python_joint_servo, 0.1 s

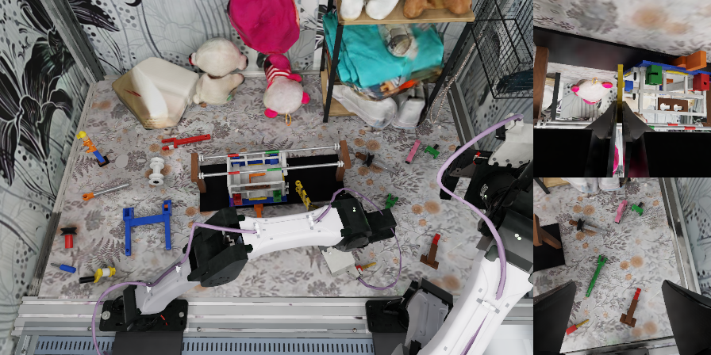R joints -34 45 71 -61 -23 -13, 197 -367 316, 85 -10 -51, -13 -99 -3, 89. L joints -75 134 119 -76 -30 80, 229 -92 98, 49 18 -85, -40 91 -4, 5. Camera -157 -10 963, 49 3 -87, 1 -100 -3
right.servo_j([-0.600, 0.781, 1.245, -1.061, -0.406, -0.219])
right.gripper.move(0.089)
left.servo_j([-1.315, 2.342, 2.070, -1.324, -0.524, 1.399])
left.gripper.move(0.005)

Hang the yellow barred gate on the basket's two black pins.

right.servo_j([-0.593, 0.777, 1.210, -1.002, -0.356, -0.222])
right.gripper.move(0.090)
left.servo_j([-1.306, 2.344, 2.073, -1.346, -0.496, 1.413])
left.gripper.move(0.000)
